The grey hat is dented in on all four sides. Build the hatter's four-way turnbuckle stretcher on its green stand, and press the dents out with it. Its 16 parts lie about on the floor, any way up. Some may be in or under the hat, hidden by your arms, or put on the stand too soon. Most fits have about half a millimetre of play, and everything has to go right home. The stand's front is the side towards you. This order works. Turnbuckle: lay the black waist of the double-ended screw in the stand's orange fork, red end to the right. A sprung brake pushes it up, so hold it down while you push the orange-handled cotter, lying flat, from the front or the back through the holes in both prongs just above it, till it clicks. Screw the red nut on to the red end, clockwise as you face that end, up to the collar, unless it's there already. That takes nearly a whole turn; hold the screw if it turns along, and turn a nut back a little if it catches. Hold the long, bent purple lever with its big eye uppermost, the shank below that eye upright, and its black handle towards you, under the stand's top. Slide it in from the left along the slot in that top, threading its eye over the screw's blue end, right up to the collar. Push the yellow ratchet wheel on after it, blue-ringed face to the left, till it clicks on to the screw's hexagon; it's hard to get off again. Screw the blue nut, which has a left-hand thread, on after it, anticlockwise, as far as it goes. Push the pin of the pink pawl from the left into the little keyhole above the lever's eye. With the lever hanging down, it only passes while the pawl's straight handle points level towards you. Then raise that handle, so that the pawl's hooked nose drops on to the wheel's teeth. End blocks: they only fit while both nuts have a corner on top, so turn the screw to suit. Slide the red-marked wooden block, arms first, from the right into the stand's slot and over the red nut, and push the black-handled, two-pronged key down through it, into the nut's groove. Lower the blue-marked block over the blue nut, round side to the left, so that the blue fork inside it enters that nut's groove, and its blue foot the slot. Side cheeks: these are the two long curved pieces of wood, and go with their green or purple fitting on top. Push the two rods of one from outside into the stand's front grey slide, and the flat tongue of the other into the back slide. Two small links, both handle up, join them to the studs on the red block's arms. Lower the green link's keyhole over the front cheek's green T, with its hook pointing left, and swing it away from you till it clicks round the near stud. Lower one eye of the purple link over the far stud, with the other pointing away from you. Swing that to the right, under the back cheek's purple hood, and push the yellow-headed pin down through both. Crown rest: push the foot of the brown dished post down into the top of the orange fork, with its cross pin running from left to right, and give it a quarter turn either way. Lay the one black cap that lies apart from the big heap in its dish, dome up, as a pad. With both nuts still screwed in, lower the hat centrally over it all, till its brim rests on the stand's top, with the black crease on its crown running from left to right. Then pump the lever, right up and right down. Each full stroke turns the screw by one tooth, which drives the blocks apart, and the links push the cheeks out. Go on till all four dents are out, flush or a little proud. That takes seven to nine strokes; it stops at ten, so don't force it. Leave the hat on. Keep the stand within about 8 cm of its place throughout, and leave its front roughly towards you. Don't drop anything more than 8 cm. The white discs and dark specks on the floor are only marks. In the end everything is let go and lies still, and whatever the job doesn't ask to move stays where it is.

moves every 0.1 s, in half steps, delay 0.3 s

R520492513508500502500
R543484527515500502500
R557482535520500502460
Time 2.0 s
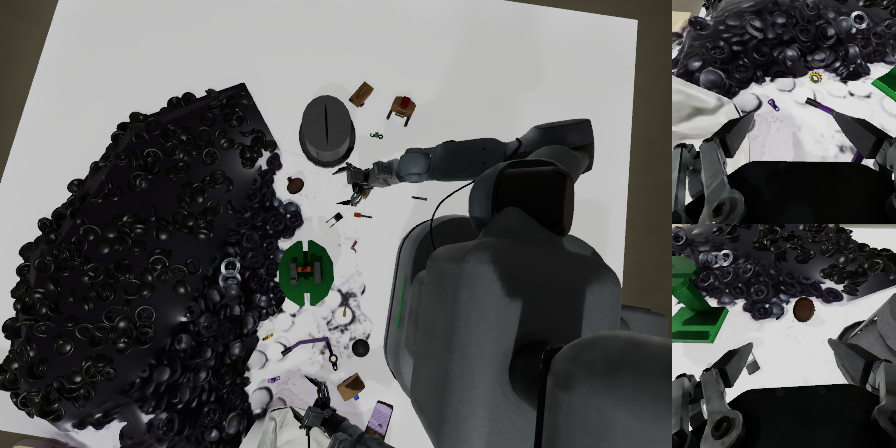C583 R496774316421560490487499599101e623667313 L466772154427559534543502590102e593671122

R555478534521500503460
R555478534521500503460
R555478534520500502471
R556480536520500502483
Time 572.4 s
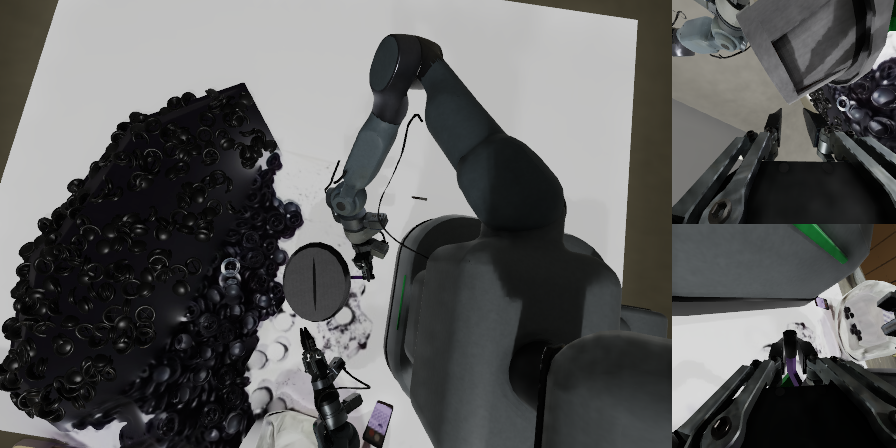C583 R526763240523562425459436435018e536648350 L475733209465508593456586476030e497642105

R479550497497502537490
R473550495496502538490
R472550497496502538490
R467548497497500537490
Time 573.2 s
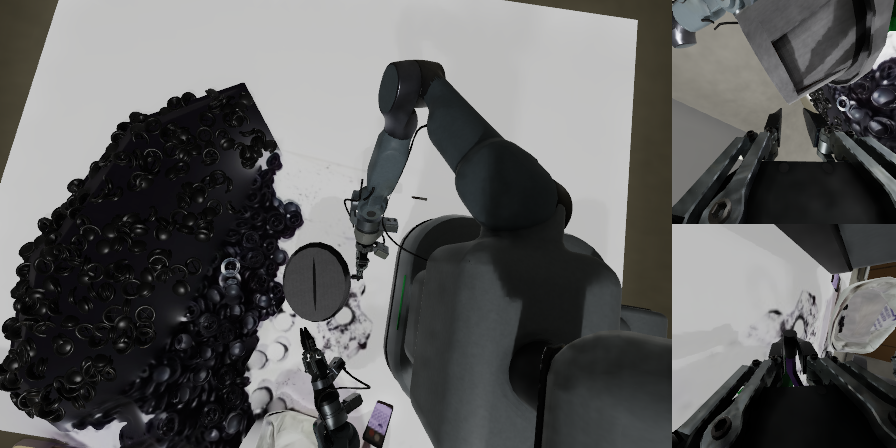C583 R517783239488562422498422438018e541660345 L475733209465508593456586476030e497642105

R473520498497500521490
R493502500499500503490
R514488500501500487490
R530472502502500473490
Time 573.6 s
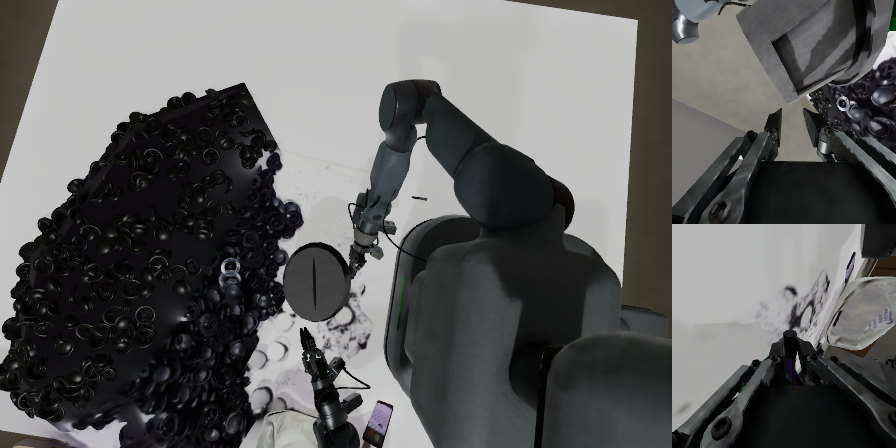C583 R510790238473556422516422439017e541667340 L475733209465508593456586476030e497642105

R539460501503500463490
R539454501503500463490
R536450501503498463490
R533446500501498461490
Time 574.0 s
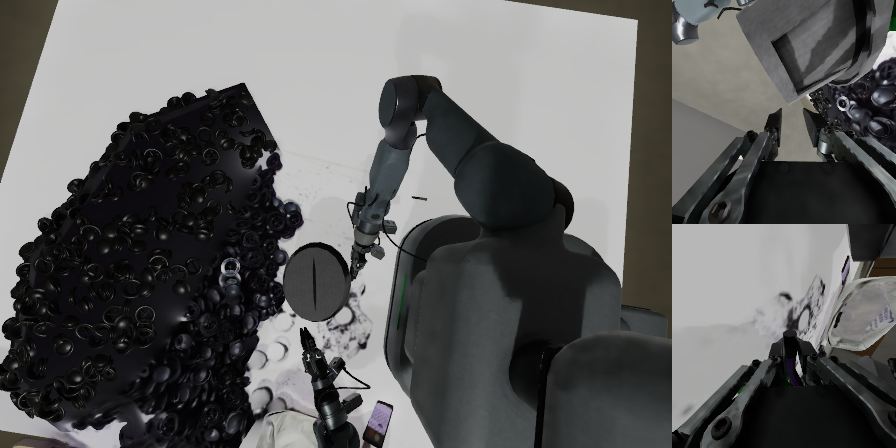C583 R513787239481559422506421439018e541664342 L475733209465508593456586476030e497642105

R532446501501500461490e507466522
R524444501501500464490e507470519
R522442501501498464490
R517442501503498463490
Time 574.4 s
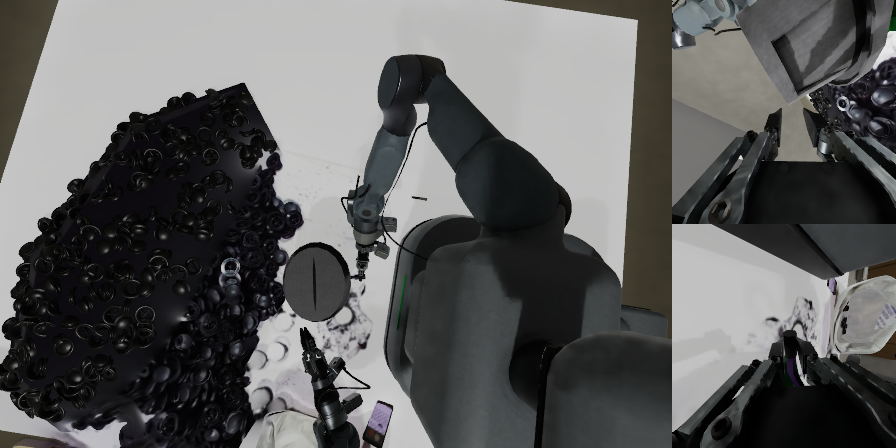C583 R521778239499564423484424437018e540656347 L475733209465508593456586476030e497642105

R513442501504498465490
R508454502502498473490
R504466502500498481490
R498494501500500500490
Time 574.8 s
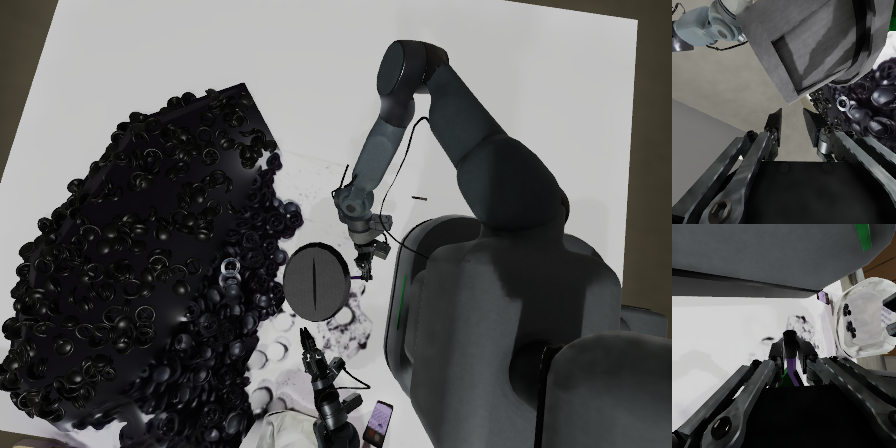C583 R526766239517562424463433436018e539651350 L475733209465508593456586476030e497642105

R494518499500500514490
R492534495497502525490e503508498
R488548496496500535490e506516494
R482550497496500538490
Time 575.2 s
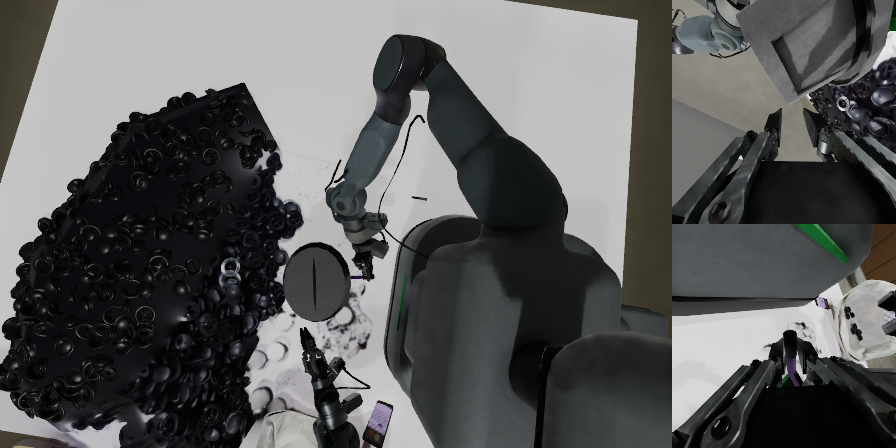C583 R526763240523562425458436435018e538649350 L475733209465508593456586476030e497642105

R478550495497502537490
R473550495497502537490
R471548495496502538490
R466546495496502538490
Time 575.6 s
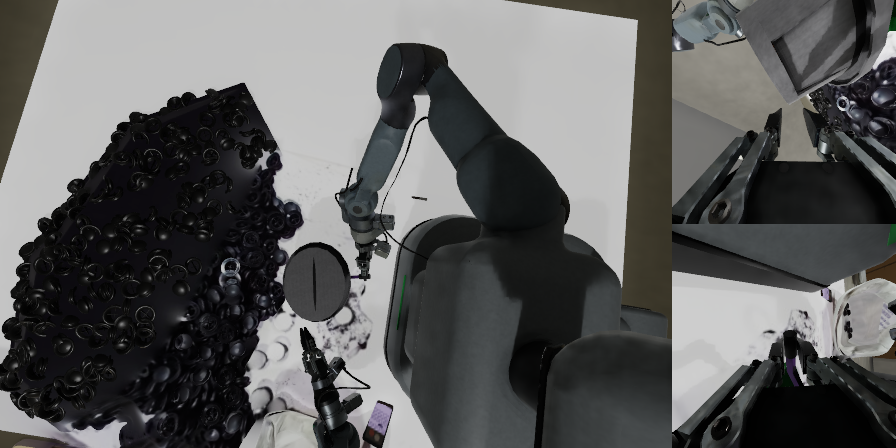C583 R523773240507564424476427436018e540653349 L475733209465508593456586476030e497642105

R467540497498500534490
R477526498499500522490
R479518497499500517490
R477518498498500520490
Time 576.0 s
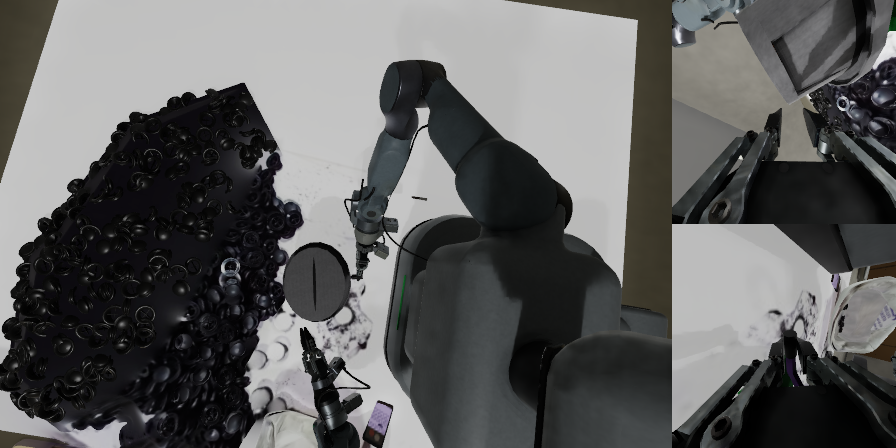C583 R517783239488562422497422438018e541660345 L475733209465508593456586476030e497642105

R479516497497502518490
R482512497497502514490
R485510498498500511490
R486508500499500510490
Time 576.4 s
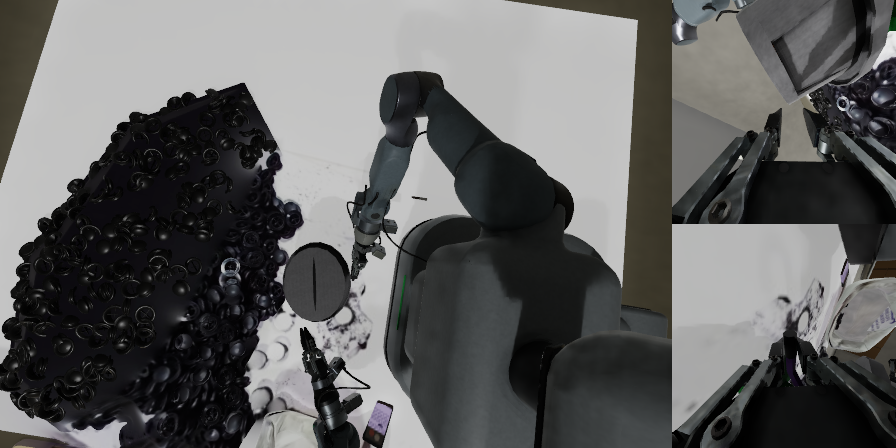C583 R513787239479559422508422438018e542664342 L475733209465508593456586476030e497642105

R487506499501500509490
R487506499501500509490
R487506499499500510490
R489504498498500508490e510512494
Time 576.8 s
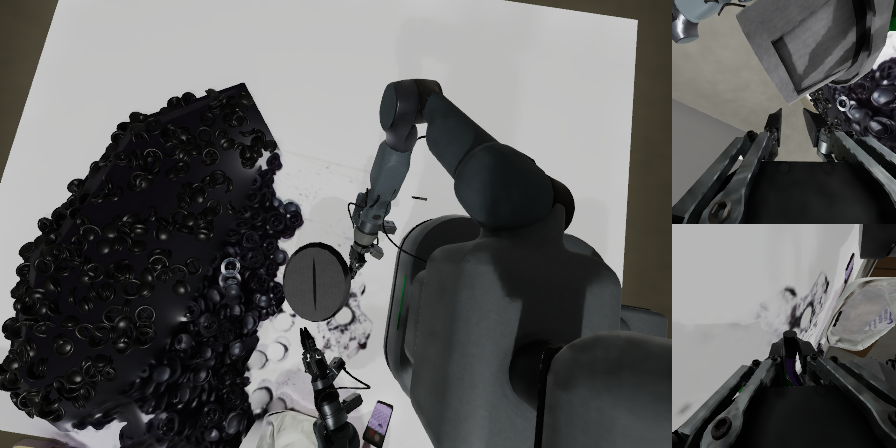C583 R511790239475557422514422439018e542667340 L475733209465508593456586476030e497642105

R494502499
hold
hold
hold
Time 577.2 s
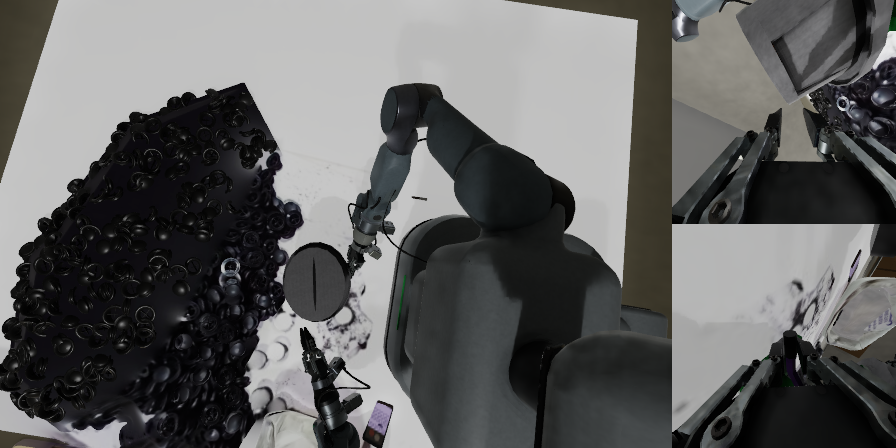C583 R509791239472555422519423439018e543669339 L475733209465508593456586476030e497642105

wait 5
R509490499501500490490
R519482500501500483490
R529472501502500473490
R539462501501500464490
R537454503503500463490
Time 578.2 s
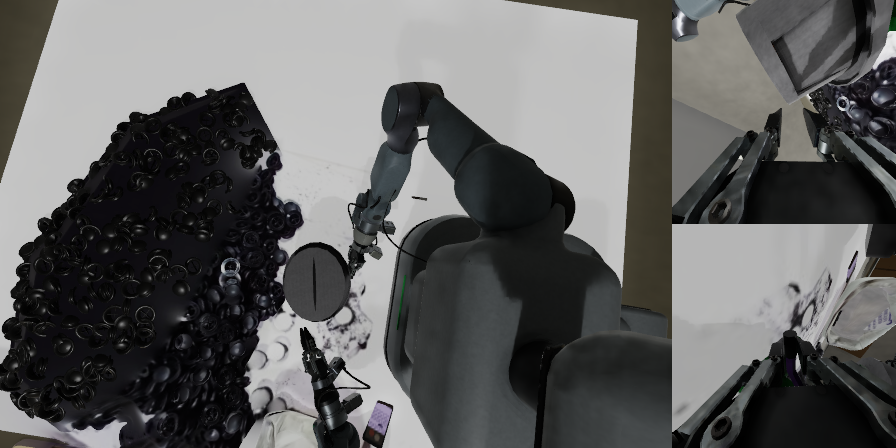C583 R510790239474556422515422439018e543668340 L475733209465508593456586476030e497642105

R534452502503500463490
R532450501503500463490
R528448503503498463490
R524446504503498463490
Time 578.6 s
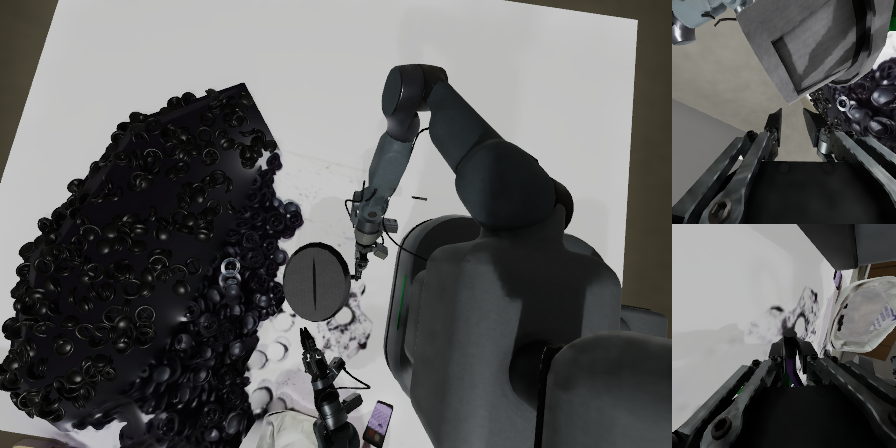C583 R518782239489562422495421438018e543661345 L475733209465508593456586476030e497642105

R520446502503500463490
R515446502503500463490
R512446504504498465490
R508458505505498473490
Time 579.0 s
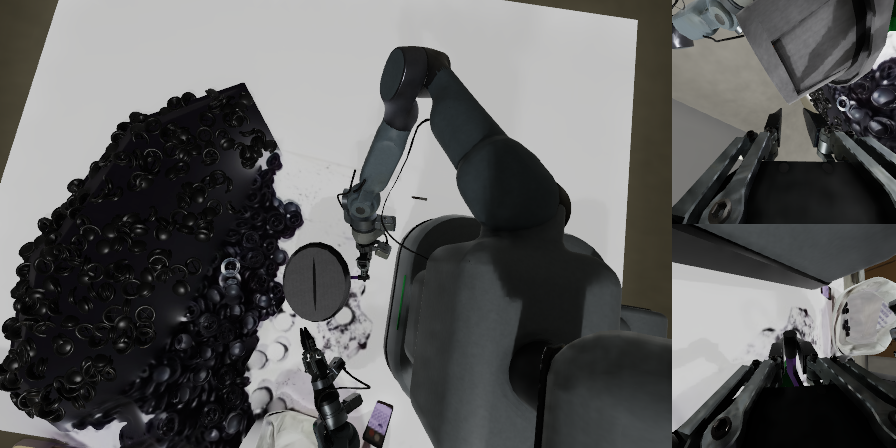C583 R524772239508563423473427437018e541654349 L475733209465508593456586476030e497642105

R502468503503498482490
R498494501499498498490
R496520500500498514490
R490540499498502527490
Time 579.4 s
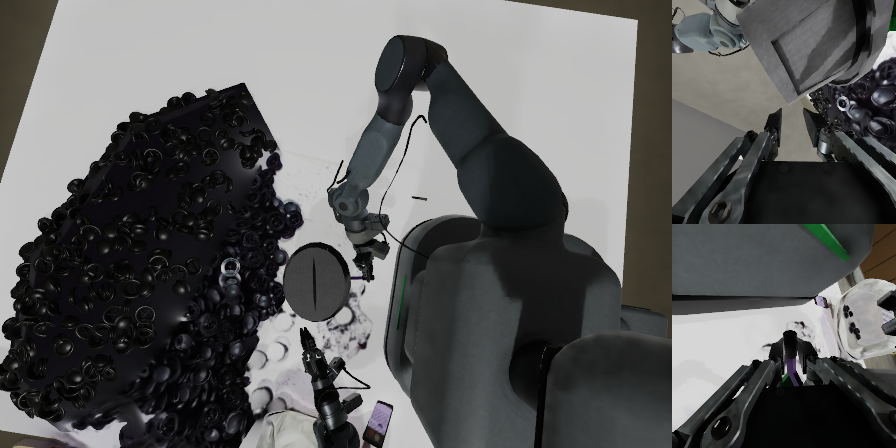C583 R527762239523561424457437436018e539650350 L475733209465508593456586476030e497642105

R487550499498502534490
R480554498497502537490
R477554498497502537490
R473552498497502537490
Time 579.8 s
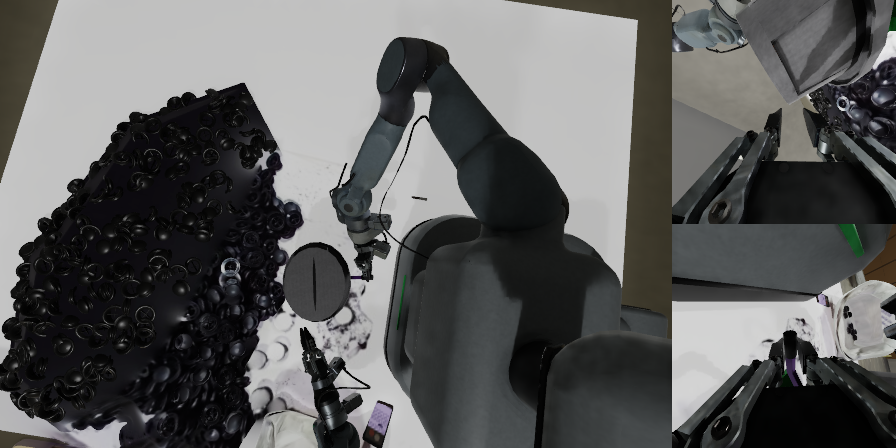C583 R526767239516563424467431436018e540651350 L475733209465508593456586476030e497642105

R468552499497502537490
R464550499499502539490
R461548499499502539490
R458544498497502537490
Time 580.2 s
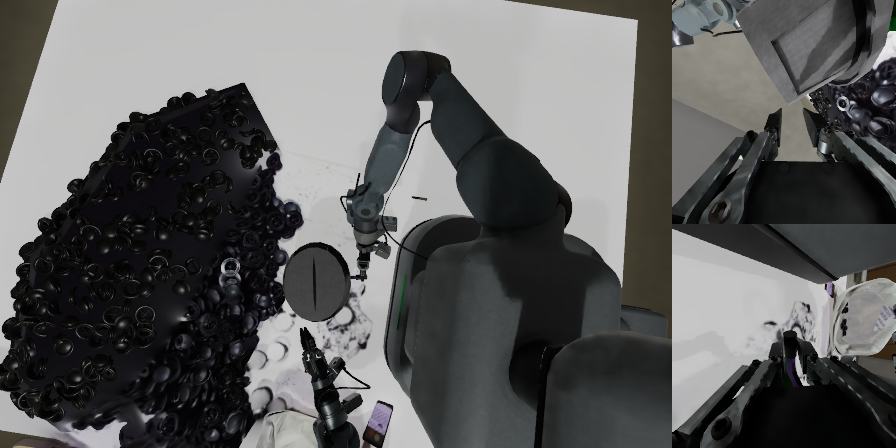C583 R521778239497563423487423437018e543657348 L475733209465508593456586476030e497642105

R455542500497502537490
R462532500499500529490
R469522500499500522490
R492504503500502504490
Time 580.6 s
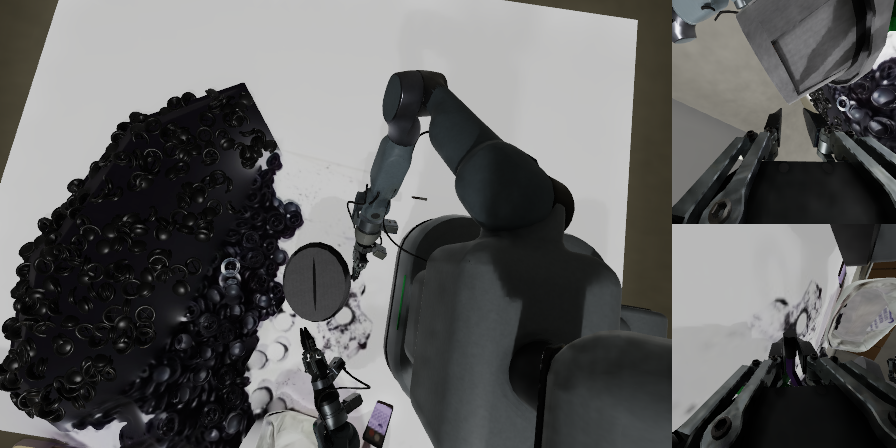C583 R513787238479559422509421439018e543665343 L475733209465508593456586476030e497642105

R511490502501502487490
R528472503503500472490
R535462504504500465490
R537454503503500463490
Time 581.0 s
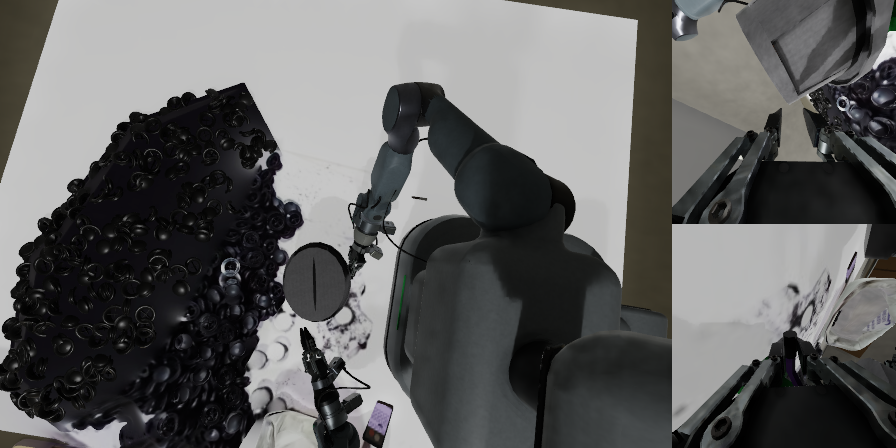C583 R510790238474556421516422439018e544668340 L475733209465508593456586476030e497642105

R534452502501500461490
R530450502501500461490
R527448502503500463490e506468520
R523446502504498465490e505472518
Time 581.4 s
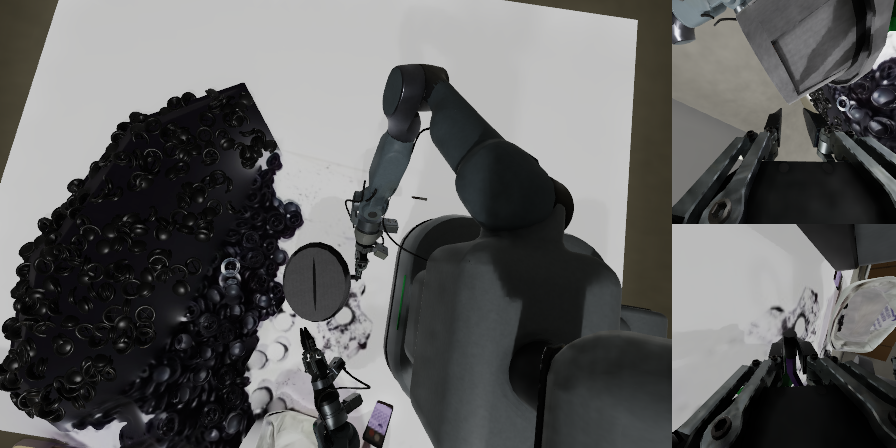C583 R518782239490562422495422438018e543661346 L475733209465508593456586476030e497642105

R520444502503498463490
R515444502503500463490
R511446502502500466490
R507458503502498473490
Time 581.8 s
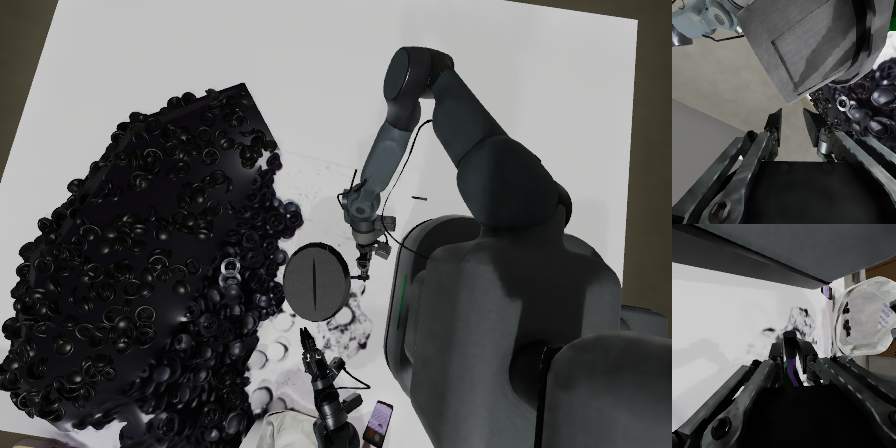C583 R524772239508563423473427437018e543654349 L475733209465508593456586476030e497642105

R502468503502498480490
R498496504502498499490
R494520502501498516490e493496500
R489538498498502527490e501506497
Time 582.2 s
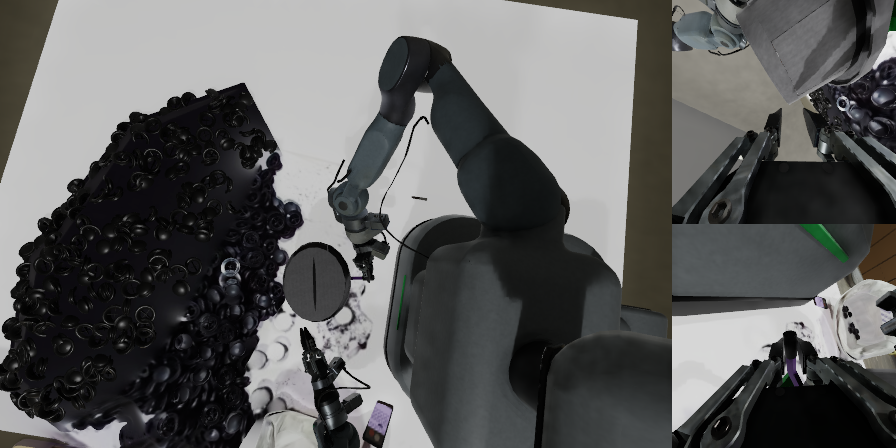C583 R527762239523560424456436436018e541651351 L475733209465508593456586476030e497642105

R487550499498500534490
R482552497497502537490
R477552498497502537490
R472552497497502537490
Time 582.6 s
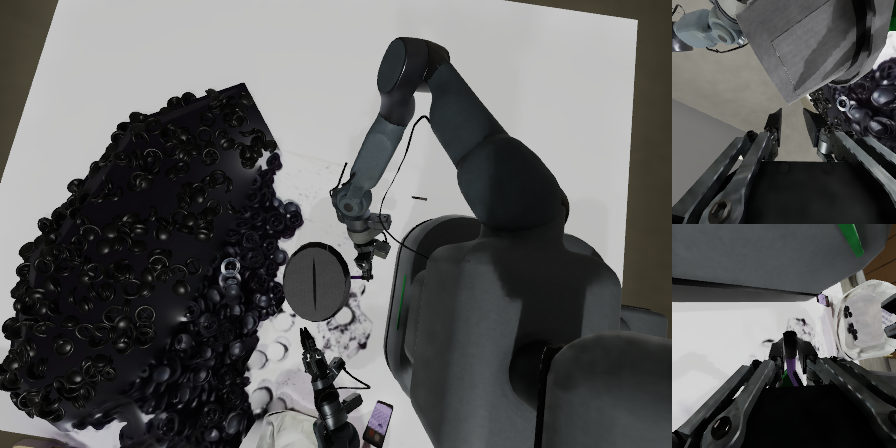C583 R526767240516563424466431436018e540651350 L475733209465508593456586476030e497642105

R469552496499502539490
R465550496499502539490
R466542498498502534490
R476526499497500521490
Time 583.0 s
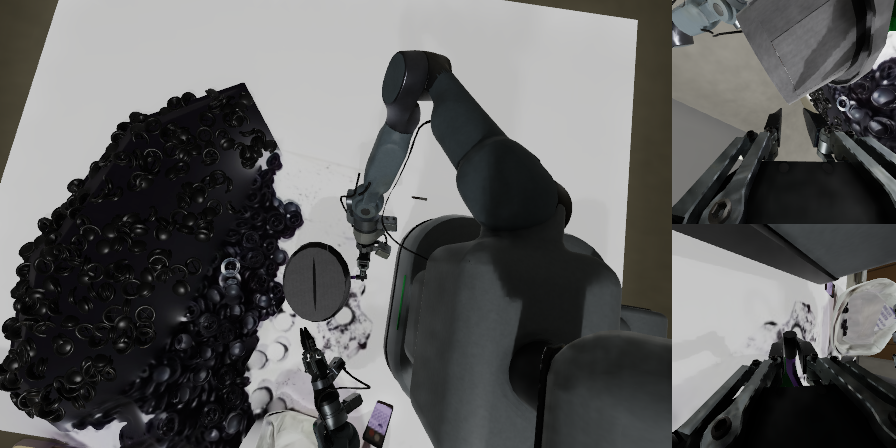C583 R521778239497564423487423437017e543657348 L475733209465508593456586476030e497642105

R478520499499500517490
R474522500500502519490
R476518499499502517490
R479516501500500514490
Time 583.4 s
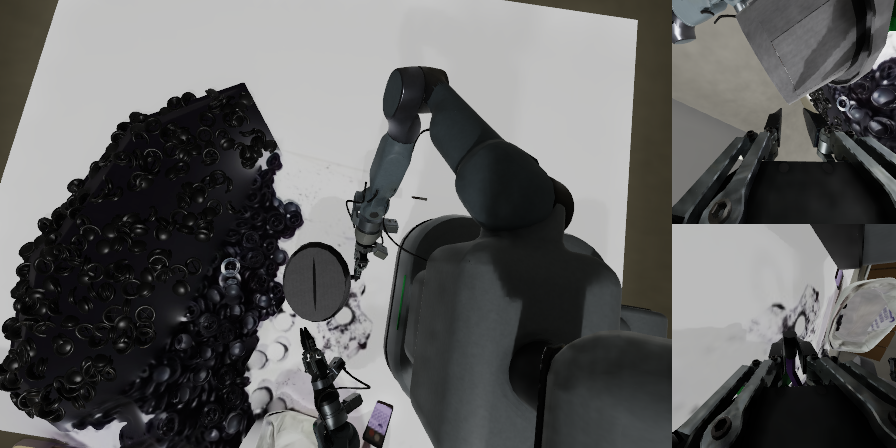C583 R516785239484560422503421438017e544663344 L475733209465508593456586476030e497642105

R481512500500500512490
R484510501499502510490
R486508500499502510490e509514492
R484508501499500510490
